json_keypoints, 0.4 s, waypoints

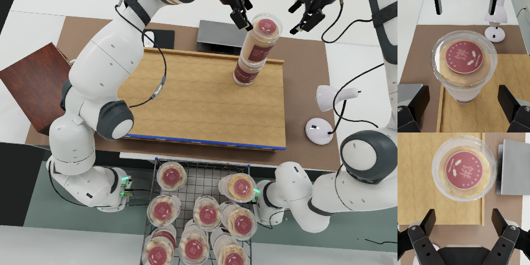R 561 -291 453, 0 37 -93, 100 -1 0, 88. L 563 -155 450, 0 -70 -71, -100 -1 1, 88. Camera 2 -1 970, 27 -2 -96, 8 -100 4
{"right": {"points": [561.4, -335.4, 564.7, 507.4, -291.0, 453.4, 615.0, -291.6, 452.9]}, "left": {"points": [562.7, -70.8, 536.0, 509.0, -155.2, 450.6, 616.6, -154.4, 449.9]}}

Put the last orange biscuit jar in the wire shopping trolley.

{"right": {"points": [561.5, -327.3, 511.5, 507.7, -282.4, 400.1, 615.5, -283.2, 399.9]}, "left": {"points": [562.8, -79.0, 483.5, 508.8, -162.8, 397.7, 616.6, -162.9, 397.6]}}
